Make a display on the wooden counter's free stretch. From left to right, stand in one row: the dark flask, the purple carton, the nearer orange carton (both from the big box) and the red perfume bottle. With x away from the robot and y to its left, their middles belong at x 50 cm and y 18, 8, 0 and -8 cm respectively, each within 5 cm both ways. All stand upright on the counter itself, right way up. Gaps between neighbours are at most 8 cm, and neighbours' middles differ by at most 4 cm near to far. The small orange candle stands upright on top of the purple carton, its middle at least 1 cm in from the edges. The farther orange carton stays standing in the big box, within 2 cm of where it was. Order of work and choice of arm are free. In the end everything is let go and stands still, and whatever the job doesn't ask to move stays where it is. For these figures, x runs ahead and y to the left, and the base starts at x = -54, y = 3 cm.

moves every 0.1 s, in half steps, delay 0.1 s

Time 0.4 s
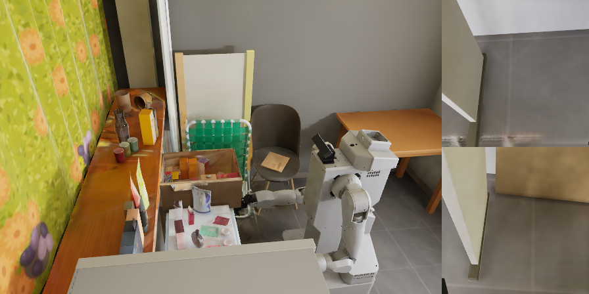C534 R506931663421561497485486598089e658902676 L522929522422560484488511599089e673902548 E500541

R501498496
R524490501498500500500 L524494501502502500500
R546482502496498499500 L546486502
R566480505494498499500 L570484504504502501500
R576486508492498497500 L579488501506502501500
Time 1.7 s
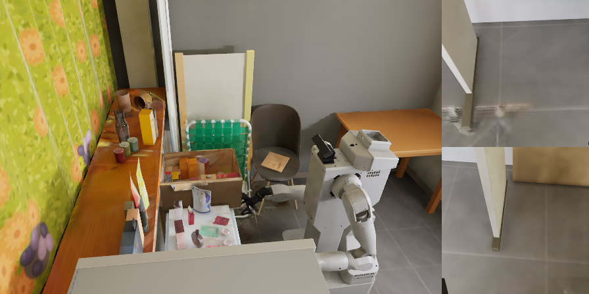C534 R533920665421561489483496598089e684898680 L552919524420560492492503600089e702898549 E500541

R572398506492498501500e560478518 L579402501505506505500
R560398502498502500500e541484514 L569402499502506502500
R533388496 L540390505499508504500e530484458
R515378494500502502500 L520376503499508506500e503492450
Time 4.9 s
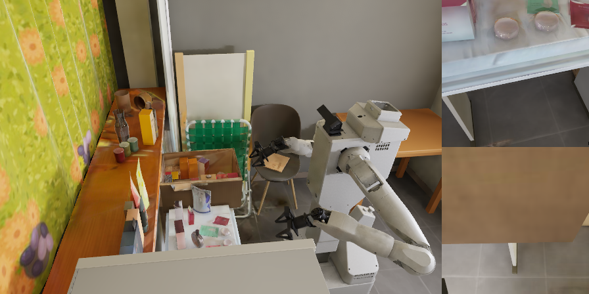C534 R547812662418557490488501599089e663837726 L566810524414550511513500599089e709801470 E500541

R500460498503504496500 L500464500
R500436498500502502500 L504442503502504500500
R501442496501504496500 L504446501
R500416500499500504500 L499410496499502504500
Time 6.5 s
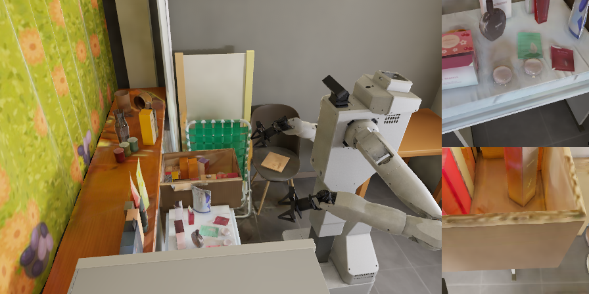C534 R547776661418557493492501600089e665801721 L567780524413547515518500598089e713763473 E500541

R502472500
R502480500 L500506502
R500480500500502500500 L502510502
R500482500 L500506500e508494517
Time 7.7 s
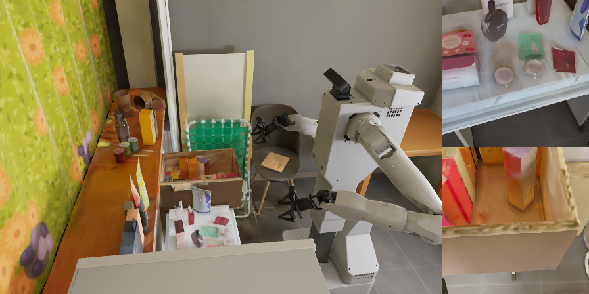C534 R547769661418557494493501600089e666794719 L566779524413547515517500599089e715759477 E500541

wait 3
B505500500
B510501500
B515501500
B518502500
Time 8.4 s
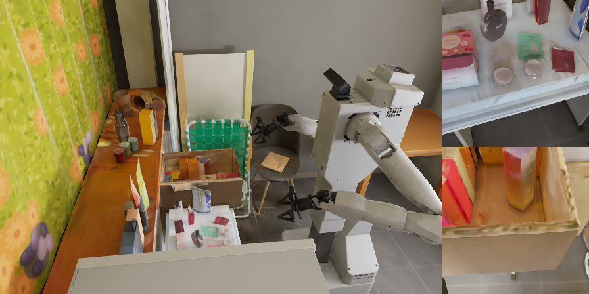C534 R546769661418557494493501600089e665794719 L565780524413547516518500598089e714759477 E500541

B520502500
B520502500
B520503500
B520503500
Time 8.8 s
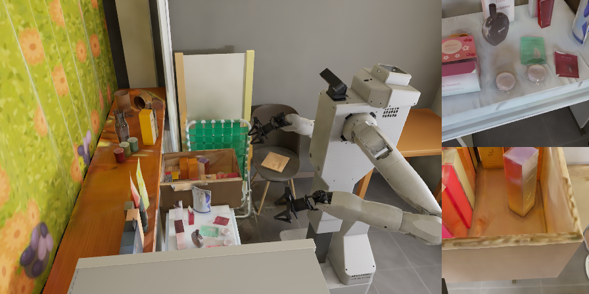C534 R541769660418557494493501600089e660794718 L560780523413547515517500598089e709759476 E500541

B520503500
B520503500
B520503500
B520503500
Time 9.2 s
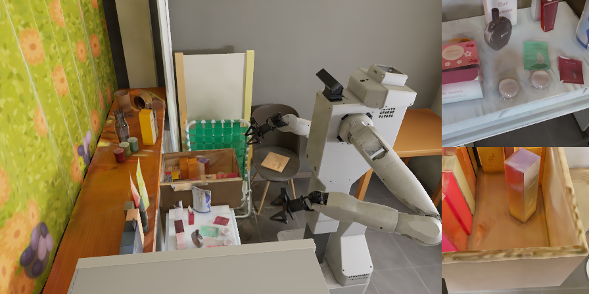C534 R537769659418557494493501600089e656794717 L556780522413547515517500598089e705759475 E500541

B520503500
B520503500
B520502500
B520502500
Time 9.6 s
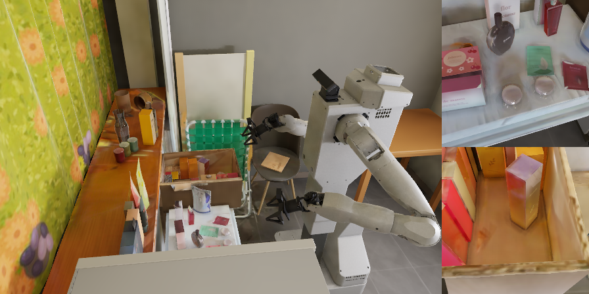C534 R531769658418557494493501600089e651794716 L551780521413547515517500598089e700759474 E500541

B520502500
B520503500
B520503500
B520503500
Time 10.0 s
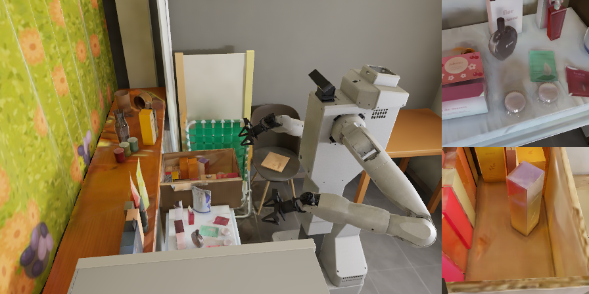C534 R526769657418557494493501600089e646794715 L546780520413547515517500598089e695759473 E500541

B520503500
B520503500
B520503500
B520503500
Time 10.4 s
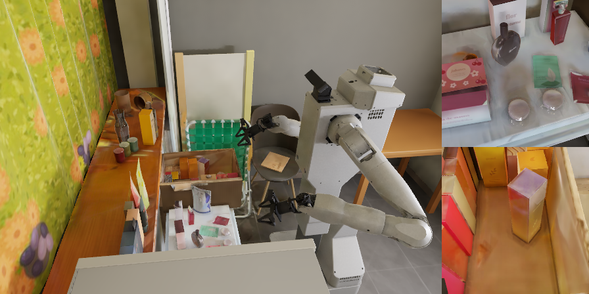C534 R522769656418557494493501600089e642794714 L542780519413547515517500598089e691759472 E500541

B520503500
B520503500
B520503500
B520503500
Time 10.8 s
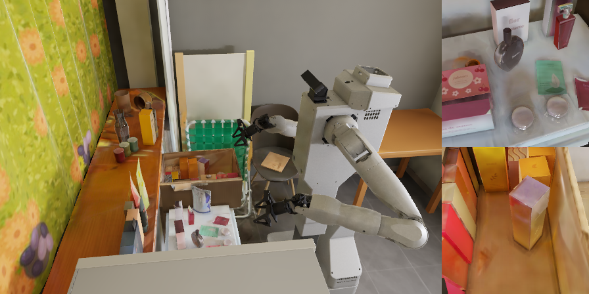C534 R518769655418557494493501600089e637794713 L537780518413547515517500598089e686759471 E500541

B520503500
B520503500
B520502500
B521502500
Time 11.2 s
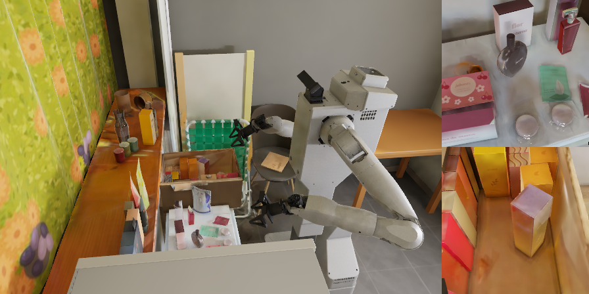C534 R513769654418557494493501600089e632794712 L532780517413547515517500598089e681759470 E500541

B521502500
B521503500
B520503500
B520503500
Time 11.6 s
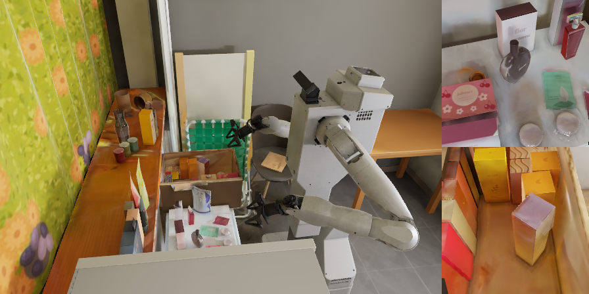C534 R508769653418557494493501600089e627794711 L527780516413547515517500598089e676759469 E500541

B520503500
B520503500
B520503500
B520503500
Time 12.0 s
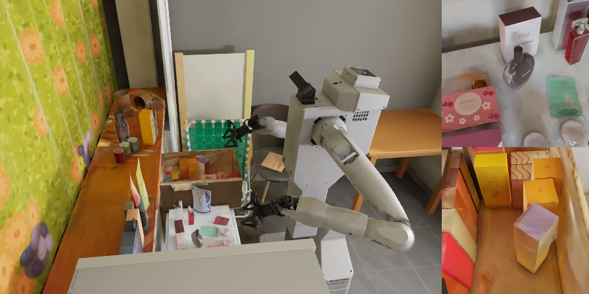C534 R502769651418557494493501600089e622794710 L522780514413547515517500598089e671759467 E500541

B520503500
B520503500
B520503500
B520503500
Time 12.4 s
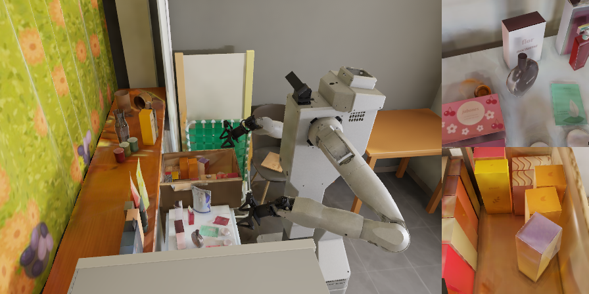C534 R498769650418557494493501600089e618794709 L518780513413547515517500598089e667759466 E500541

B520503500
B520503500
B515502500
B510502500
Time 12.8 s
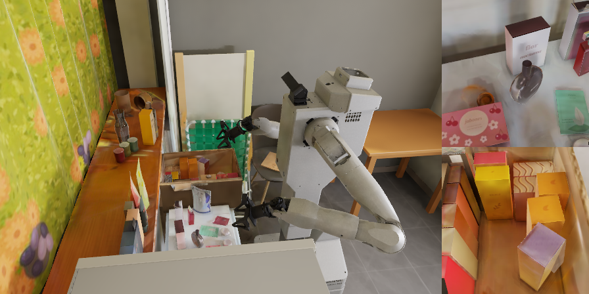C534 R493769649418557494493501600089e613794708 L513780512413547515517500598089e662759465 E500541

B506501500
hold
hold
hold
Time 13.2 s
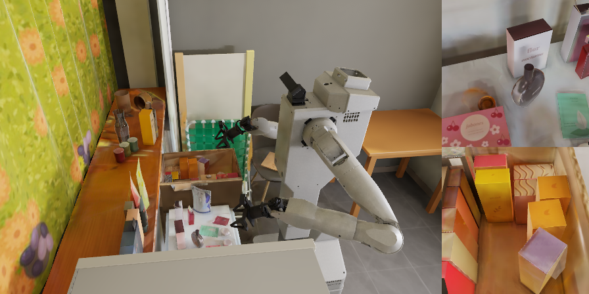C534 R492769649418557494493501600089e612794706 L511780512413547515517500598089e659759464 E500541

hold
R498516498500508500500 L484514502497510495500
R496536497500516500500 L467530504493520491500
R499562490496522497500 L452538499490524486494
R501544492496514497500 L463518493491514493494
R499546494496518497500 L462514497493514495500
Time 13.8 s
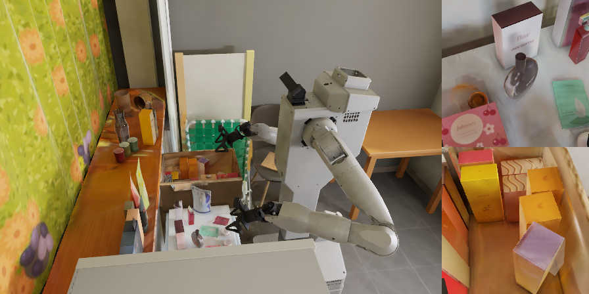C534 R491777648418557502502499600089e616799695 L506786512418553523528502596085e652756459 E500541

R496524499500512500500 L473516502495514493500
R496524497498512500500e520516442 L476516501495512493500
R497542492496516499500e529518423 L467508491492512497500e458492484
R496530497498514500500 L470514498495514495500
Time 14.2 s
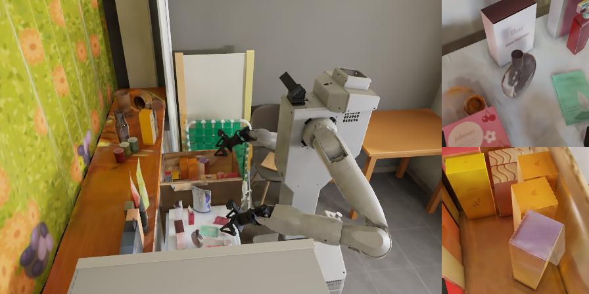C534 R491782649418557511512498599089e620803685 L501790514423557529537503593083e643753454 E500541

R497546490494518497500 L460530498493518491500
R497536494498516500500 L460520494493516493500
R492544501500522500494e524510413 L448530495489522488492e424504492
R491556495498524500494e525510392 L436538495488528486492
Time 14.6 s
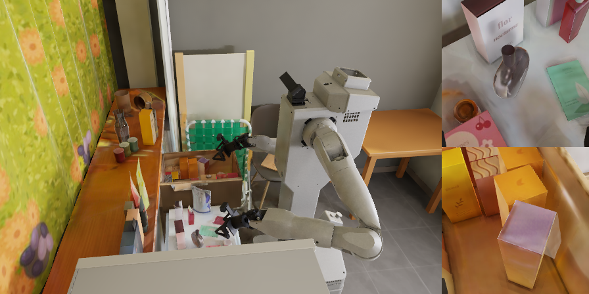C534 R490789649420557520524498597088e624805673 L497797515430562535547503588082e634754453 E500541

R493544495496522499500e522506398 L444530496489524488495e422510497
R478548497494522499500e501506403 L440534498488530486500e409512501
R462550509496524499500 L436540499488534482500e398516504
R462538513498520500500 L440536498488532484500e404514507
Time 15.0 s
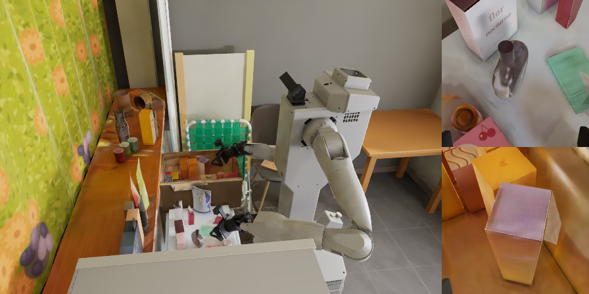C534 R488799649425558531538499592083e627807656 L491802515438568540557504582075e625755452 E500541

R477514505498510502500e489500436 L433544503488536482492e391520513
R491492505e504496442 L429550504486536482492e384522518
R499496496 L433544503488532484500e392520519
R502500488 L438544510488530484500e398520522
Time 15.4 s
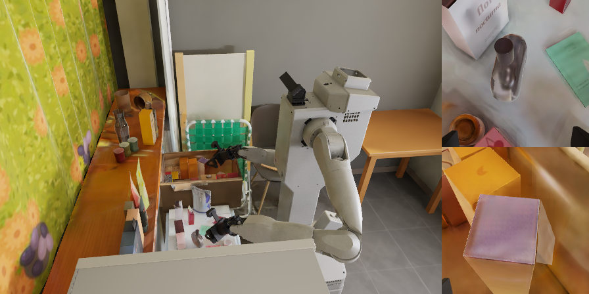C534 R483803652427557538546500589083e624807646 L486808515449573545568503574067e615757453 E500541

L444542512490526486500e408518524
Re505494477 L452534513491522489500e420516521
Re504494470 L460526515495516493500e437512519
L466512511496510497500e456508514
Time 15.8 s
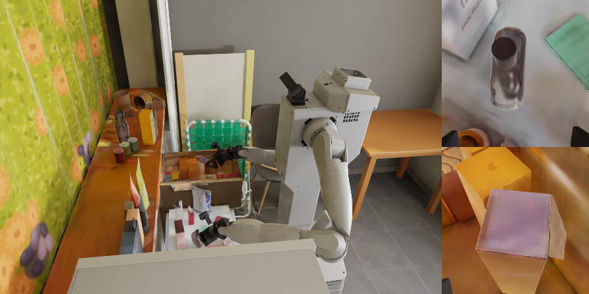C534 R483803651426557536544500590083e625807643 L480816516460579547577501564067e604760456 E500541

L479504509498506498500
L487504506
L491508507500504498500
L493512509498506498500
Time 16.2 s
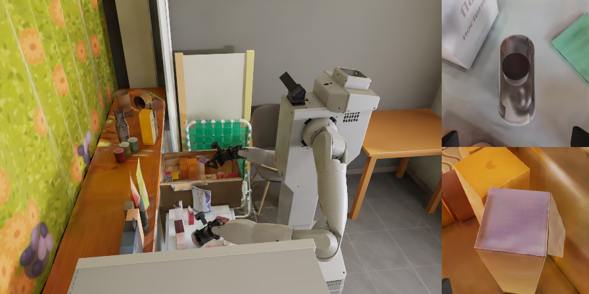C534 R484803651427558536545501589083e625806641 L476818518464580547579500561067e598761458 E500541

Re502496484 L495508509
Re502496484 L493498507
L497496504
hold
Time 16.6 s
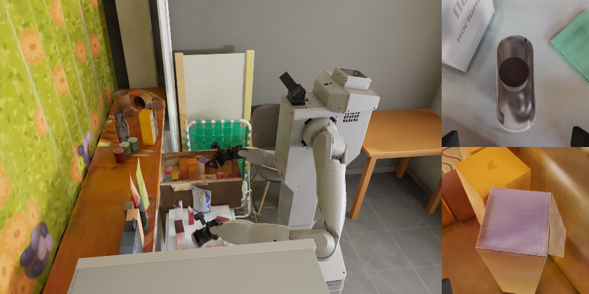C534 R484803650427558536545501590083e626806639 L475819519465581547581500559067e596762459 E500541

hold
hold
R492502503502498500500 L496502512502496500500
R485504506 L491506519502492500500
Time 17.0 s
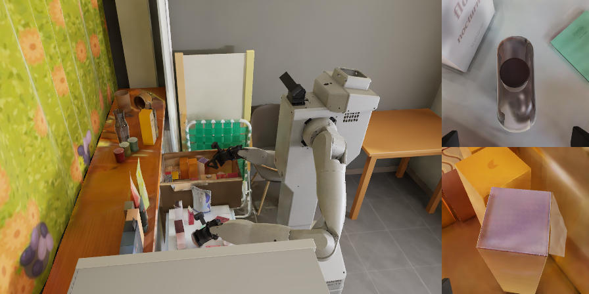C534 R483803650426558536544501590083e625806639 L475819519465581547581500559067e596763460 E500541

R479508509 L488518525502494498500
R474510511 L490532527
R471512508 L487536522
R470512510 L487534522
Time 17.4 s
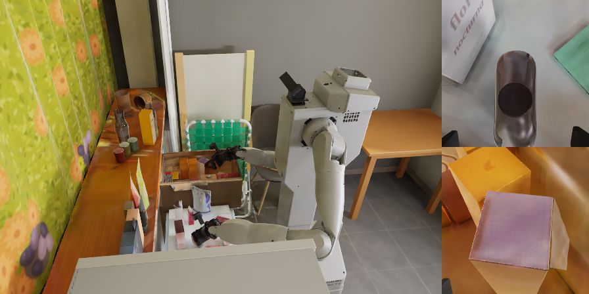C534 R481806652427558536544499590083e623807641 L473823522465581547579499562067e594766462 E500541

R470512510500500500492 L483528522500500502489
R472512512500500500491 L483526520500500502489
R475510509500498502487 L485528520500500500486
R477510509500500502492 L487526518500500500493
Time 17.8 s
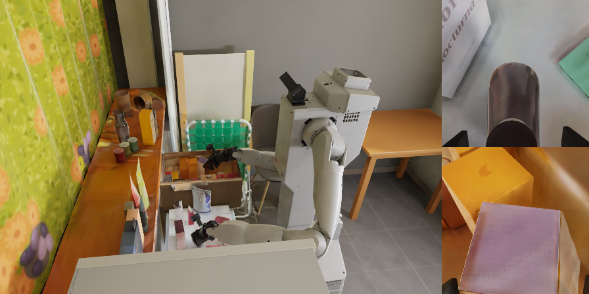C534 R476809654427558536543499590073e619808642 L470830526465581547579499562054e592770466 E500541

R481506507500500502492 L488518514500500500492
R483502504 L490512511
R488498500500500502460 L493506505500500502460
R492498501500500502460 L498500502500500502460
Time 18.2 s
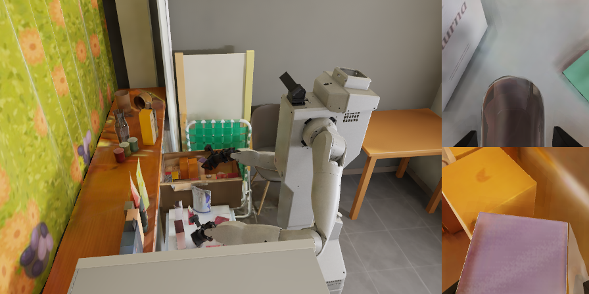C534 R473811655427558536543499590058e618808643 L468833528465581547579498562040e590772469 E500541

R494496501500500500460 L502498500500500500466
R496496501500500500460 L500498500500500500466
R496496501500500502460 L500500500500500500466
R500472502 L500478500
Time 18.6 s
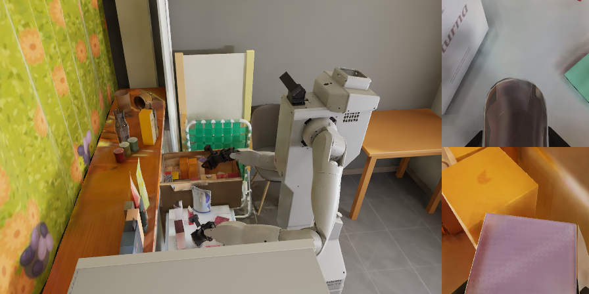C534 R473811655427558535543499590053e617808643 L468834529464581547579499562034e589772469 E500541

R504450503 L500458500
R508414501 L500424498
R508378503 L495394495
R510360501499502506490 L489374490
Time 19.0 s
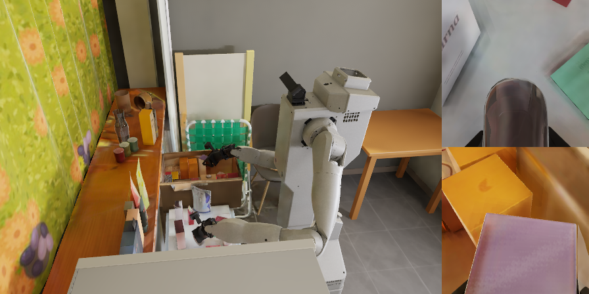C534 R475804656428560535542498591053e616808643 L470827530466581547579497561034e590770467 E500541

R508362499498502512490 L487372490
R504404503503498505490e482462544 L495418495
R509398507503500508490 L496418497
R506430503500502498490 L500440498e497426492
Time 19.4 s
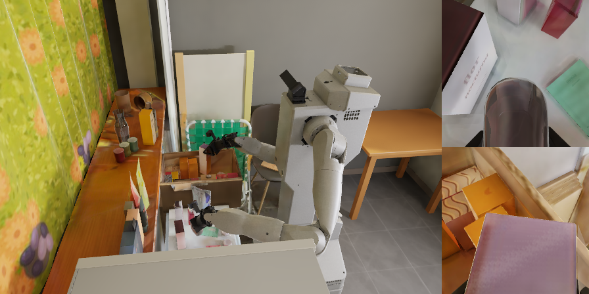C534 R477783657426557536543499590053e611804647 L468808529464581547579499562034e589760463 E500541

R510410501499500506490 L498418498e496416487
R508432499501500496490 L495432495
R512410500499500506490 L491406491
R508432499501500496490 L495430495
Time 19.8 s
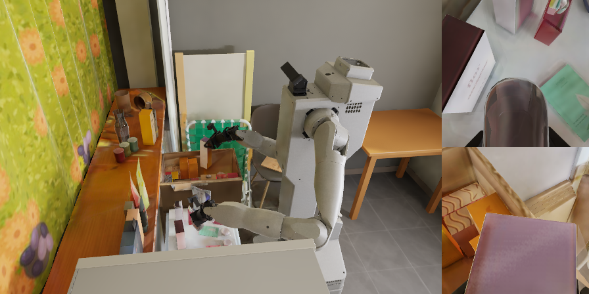C534 R478773657426557536543500590053e612796647 L469799529465581547579498561034e588750462 E500541

R512410500499500506490 L494412497
R510432501500500500490 L494432497
R506452499501500494490 L494456497
R502478498501500494490 L496474497e500452500
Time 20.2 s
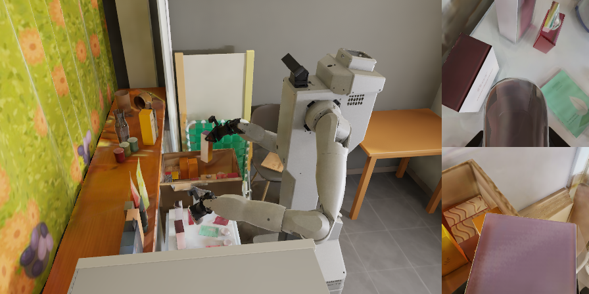C534 R480762657425556536543500590053e613786647 L468789529465581547579499561034e588741462 E500541

R500484498 L500486498e498470498
R502486500 L502494500
R500490498 L496488501
R500492498 L494490499
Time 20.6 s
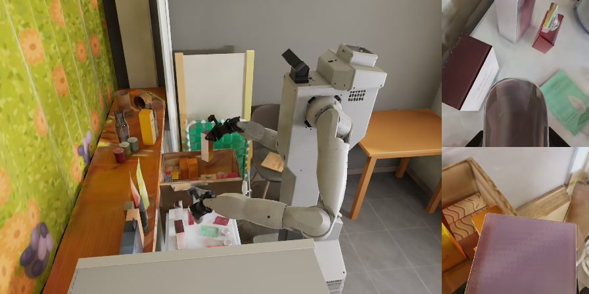C534 R480761657427558536543499590053e614782647 L468787528465581547579499562034e588736462 E500541

R500492500 L498494500
R500492500
R500492500
R500494500
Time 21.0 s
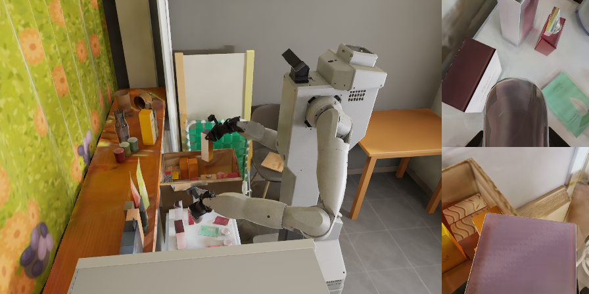C534 R480761657426558536543499590053e614782648 L468787528464581547579499562034e588736462 E500541

R500496498
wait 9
R490486484500490502490 L500488500500496500490
R478472469502478502490 L500480498500494500490
R468456455503472505490 L500474498500492500490
R463444461505474507490e446482585 L500474498498492500490e503478496
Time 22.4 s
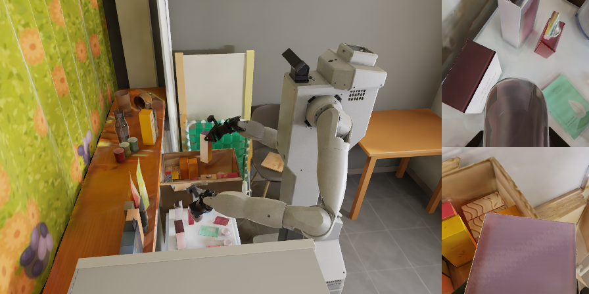C534 R478759651423557527534501594053e612781654 L468785528463581546577499563034e588735462 E500541

R459444458505474509490 L502474502500494500490
R451436443505468511490 L500456500500488500490
R445428430504464513490 L499440496498482500490
R436420422503460510490 L498424500500478500490
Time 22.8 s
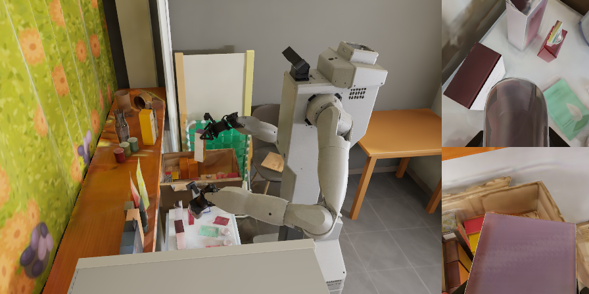C534 R469748637415552508510501600053e596777672 L468776528459581542571499571034e589732461 E500541

R436418424503462508490 L499424504500478500490e493464479
R434416426503460506490e350438590 L493424509500476498490e473420460
R430410422503458505490e340422587 L489416507498474498490e461390450
R427406413501456504490e331404583 L459392492496464501490e443390462
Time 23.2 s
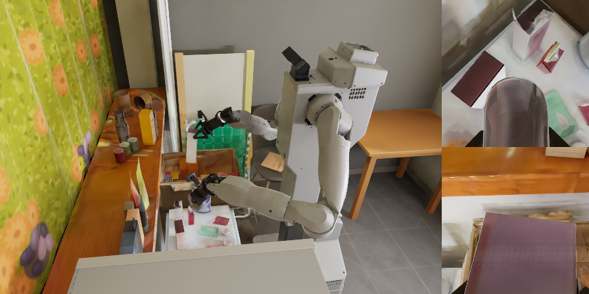C534 R461738623414550489488501599053e578771685 L469768531456581539563497578034e588728459 E500541

R422400406502452502490e321384578 L436376493495458503490e427390472
R424402411502464502490e332392547 L433390503498458502490e421404487
R425404413502474502490e342402516 L430402508498458500490e417422500
R425402417502484502490e350410489 L426408510496458499490e413436512
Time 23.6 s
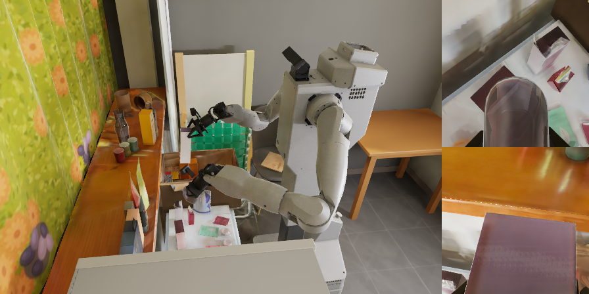C534 R453728610418550473469500595053e557760692 L462757531450581530549498587034e580717456 E500541

R437416433502490502490e376420491 L434422507496468501490e426442512
R437418431e384424478 L429428516498472502490e422456521
R435422432e392428467 L427438518498472502490e423466528
R433424434e402438450 L425446520499476504490e427474534
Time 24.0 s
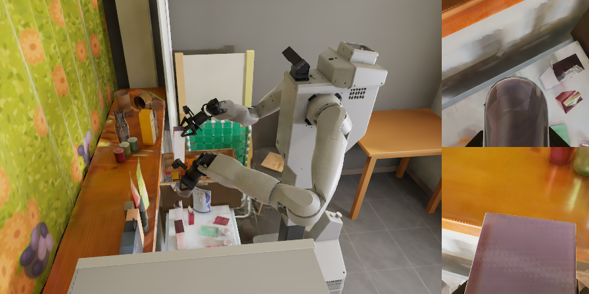C534 R445719599420550469464500593053e541751689 L452748531446582518531499595034e570710458 E500541

R448438452e432460450 L449462521501488504490
R453446447e450486422 L455474518500488502490
R455460445498500498490 L451482515500484500490e450474527
R452466441 L437478517500482500490e439464532
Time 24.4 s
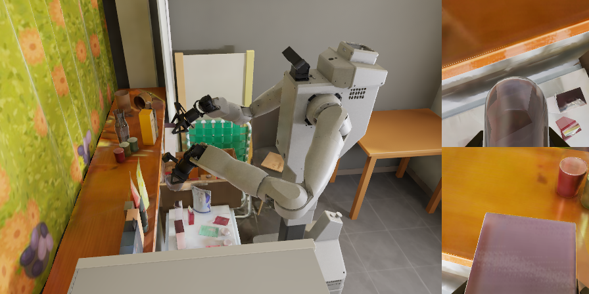C534 R437711591419549469464499593053e531746682 L443743534444582513522499598034e561708462 E500541

R465470461501502496490 L449468517499488504490
R460470468 L447462519499492506490
R451480459503502494490e455464459 L447474519500492502490
R438484453503502492490e445460448 L439484518500488500490e443466534
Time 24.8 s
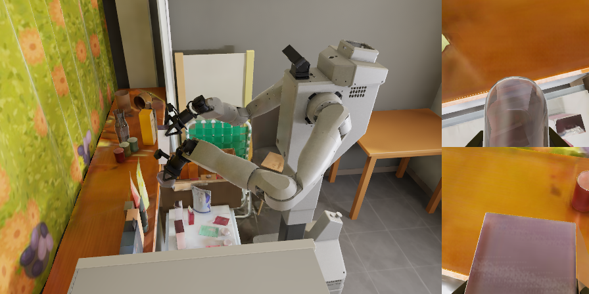C534 R430709582420552470464499593053e525741672 L434740536442581508513499599034e552703467 E500541

R459476464e457472464 L457486520498492502490e455458522
R458480466500500500490 L446482523e452458528
R451500461501500496490 L428478522
R442510468501502494490e454452483 L427484520
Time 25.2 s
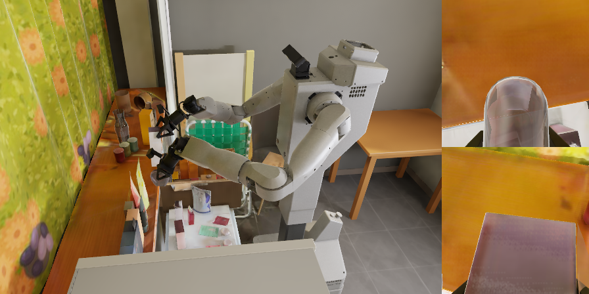C534 R421707574422555470464499593053e518734664 L425740539443582505508499600034e544697473 E500541

R456508468501500496490e456450496 L446506525
R463494475500498498490 L461520521e466478528
R460490496 L470522516e471470520
R471502502e473466516 L475508505
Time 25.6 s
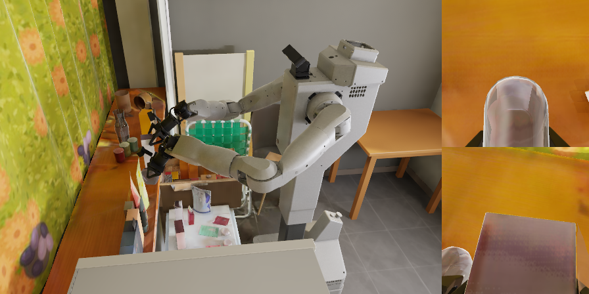C534 R414711567424558470463500593053e513727662 L416743542443582505508499600034e537695479 E500541

R486516498e475466531 L477496503
R490512499 L486504502
R477500517 L492516503e491494505
R482496516e483474524 L494518503e494492503
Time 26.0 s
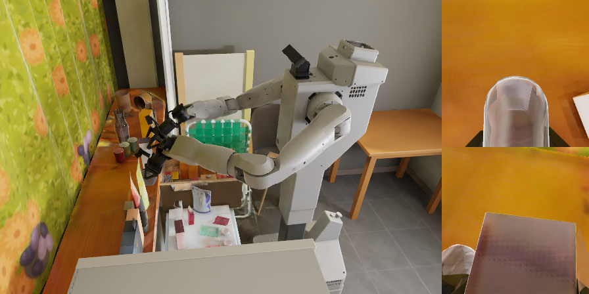C534 R411714566424558471464499593053e510721665 L412744543442581505508499600034e535692481 E500541

R491504509e482470528 L496512501
R491498509 L493504505
R486500514 L493508505
R491504509500504500534e490488513 L495508503500502500534
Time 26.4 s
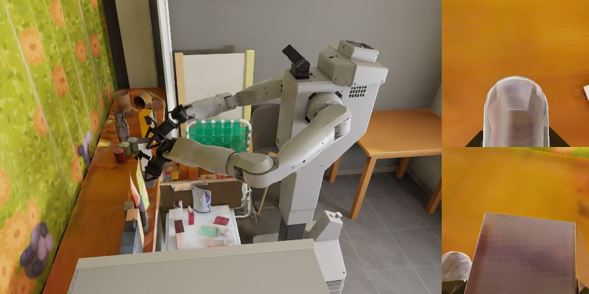C534 R411716566424558471464499593053e509718668 L412746543442582505508499600034e535692482 E500541

R493502505500502500534e488488511 L497508504500502500534
R493492507500502500531 L498506502500502500530
R495498509500502498511 L500506502498500500510
R497508506 L500508500
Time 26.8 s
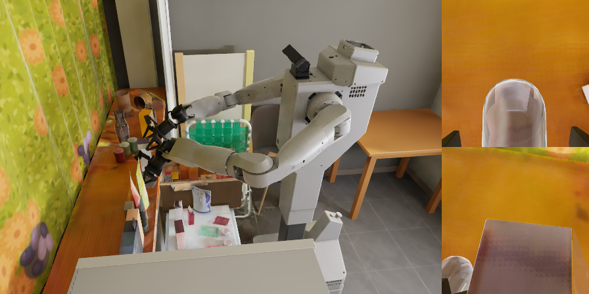C534 R410715566423557471464500593085e508716669 L412746543442581506508499600065e535692482 E500541

R497510506 L500508502
R497506504 L499506504
R499506504 L500504502
R497504504
